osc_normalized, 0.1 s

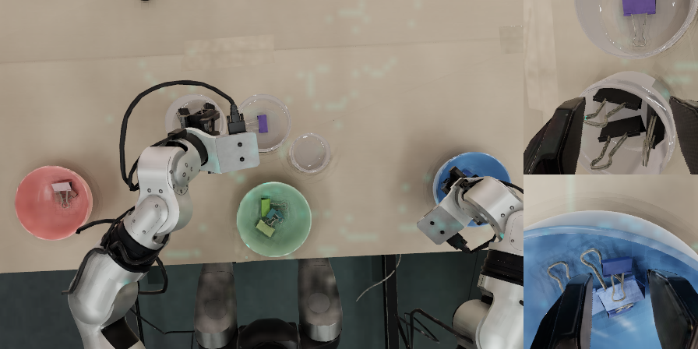R 282 -340 36, -3 -21 -98, 73 66 -16, 30. L 394 68 109, 31 -26 -91, -95 -4 -31, 50. Camera 338 -4 722, -2 1 -100, -3 -100 -1

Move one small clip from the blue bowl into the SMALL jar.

[0.000, -0.004, -0.012, 0.000, 0.000, 0.000, 0.25, -0.068, 0.162, 0.007, 0.091, 0.002, -0.180, -0.24]
